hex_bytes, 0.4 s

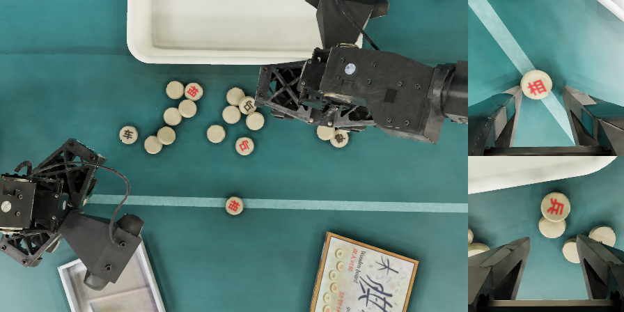R 96 823 107, -2 100 1, 98 2 -17, 36. L -217 850 -9, 1 100 0, -54 1 -84, 32. Camera 863, -1 100 5, 100 1 0

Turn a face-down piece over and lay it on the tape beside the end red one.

81C7FD89E7DD7E280C64B8008008008008008007AD
